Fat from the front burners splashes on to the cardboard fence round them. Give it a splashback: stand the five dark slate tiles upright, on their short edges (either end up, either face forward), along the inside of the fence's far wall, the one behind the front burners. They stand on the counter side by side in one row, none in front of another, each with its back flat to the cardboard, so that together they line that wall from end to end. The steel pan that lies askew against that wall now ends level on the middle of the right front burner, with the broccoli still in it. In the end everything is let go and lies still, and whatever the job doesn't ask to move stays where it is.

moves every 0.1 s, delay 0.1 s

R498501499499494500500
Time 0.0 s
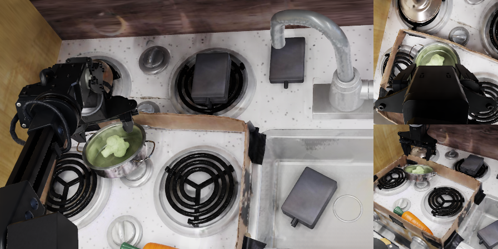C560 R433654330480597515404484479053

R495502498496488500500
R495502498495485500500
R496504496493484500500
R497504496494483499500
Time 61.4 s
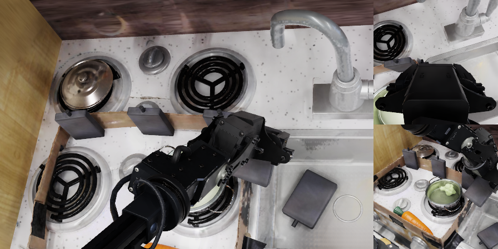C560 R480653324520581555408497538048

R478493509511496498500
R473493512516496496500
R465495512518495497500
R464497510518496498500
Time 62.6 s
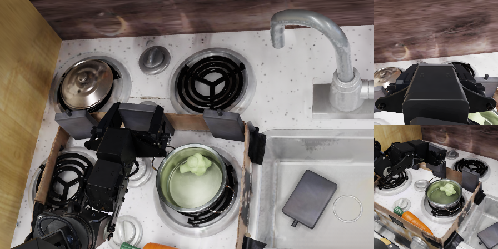C560 R444651335516531594402497518048

R472511509510494497500
R479512505509496497500
R483513504506496497500
R485509503506497498500
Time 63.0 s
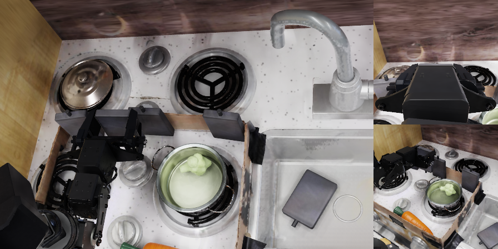C560 R436655337512520597401500512048

R491507502505498499500
R492507501505497500500
R495505501505498500500
R494505501504498499500
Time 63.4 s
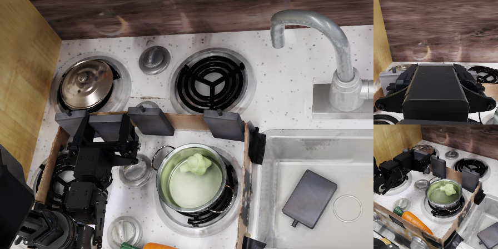C560 R433659338509513599400501509048

R494504501504498500500
R495504502503499501500
R497505503
R498502502
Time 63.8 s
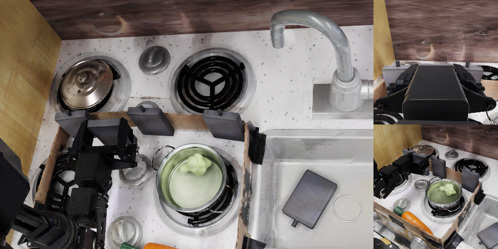C560 R431661338508511599400502507048

hold
R499498501
R499498501
R500498501
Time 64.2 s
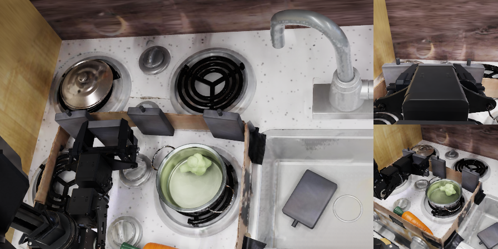C560 R431661338508511599400502507048

hold
hold
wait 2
R498502501
R497505502
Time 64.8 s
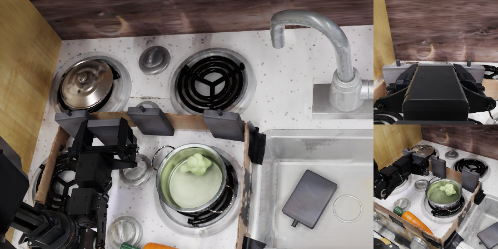C560 R431661339508510599400501508048

R497506501
R498505500499499499500
R499505500
R500505500
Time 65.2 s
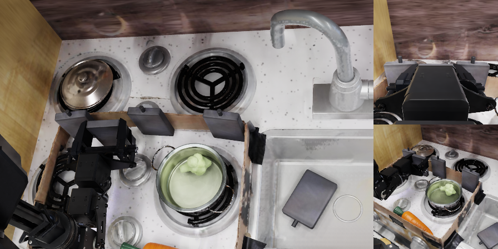C560 R430663339507510599400501507048

R500506500
R499503501
hold
hold
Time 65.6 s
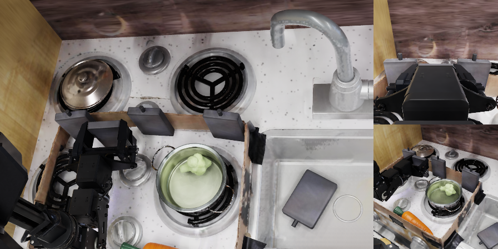C560 R430664339507509599400502507048

hold
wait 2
R501501500499500500514
R500501499500500500506
R500500499500500500505
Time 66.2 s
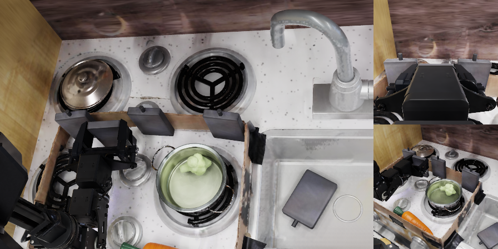C560 R430664339507509599400502507050

hold
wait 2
R501494499
R502488497498500499500
R505483498499501499500
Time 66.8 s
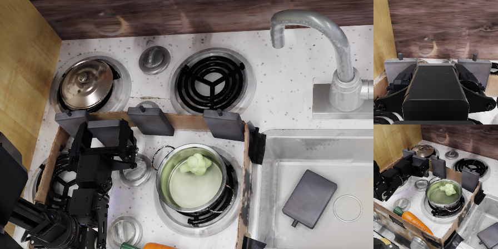C560 R429662340506509599400500506052

R508482500500503499500
R507486500498503503500
R505489500496503506500
R505494500492503510500
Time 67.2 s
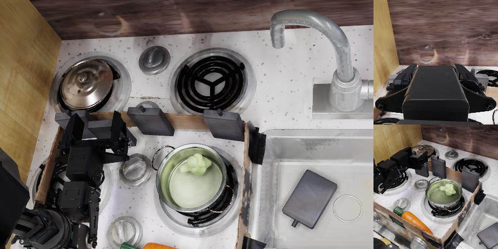C560 R429656339506512599400497507052

R506497500489503513500
R508498500489503515500
R508498499489503515500
R508498498489503514500
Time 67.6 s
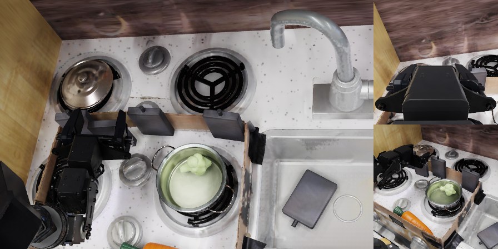C560 R431657339506528596402482511052

R508498497489502514500
R507497500490502515500
R508495502491503515500
R508496502490504515500
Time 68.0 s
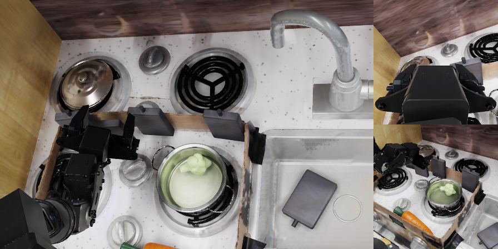C560 R432657338499546589409462519052

R509498500489504515500
R508498501489504514494
R508498502489505513494
R506498503489506512489
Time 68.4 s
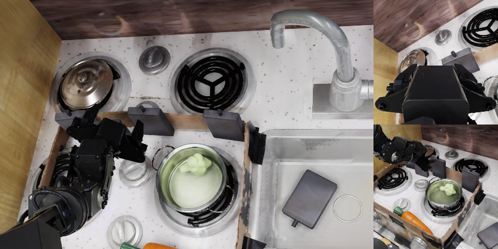C560 R434657337492561579421448532048

R506498503488507511489
R504497502488507511489
R504496502488508510489
R502497501487509509491
